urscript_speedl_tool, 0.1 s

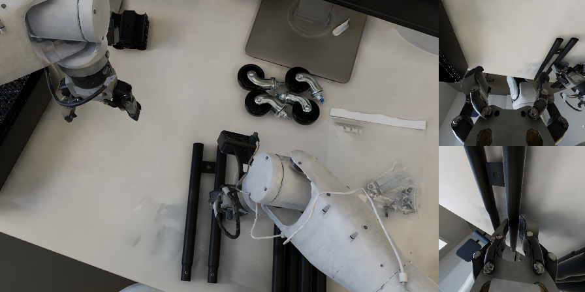R 1 876 148, -42 91 3, 91 42 -6, 21. L -203 735 288, -1 98 -19, 100 0 -7, 101. Camera 898, 0 96 30, 100 0 0

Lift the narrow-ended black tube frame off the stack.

speedl(in_tool([-0.007, 0.004, 0.003, 0.00, 0.00, 0.00]), a=5) # right
rq_move(255) # right
speedl(in_tool([-0.002, -0.005, 0.000, 0.00, 0.00, 0.00]), a=5) # left
rq_move(42) # left
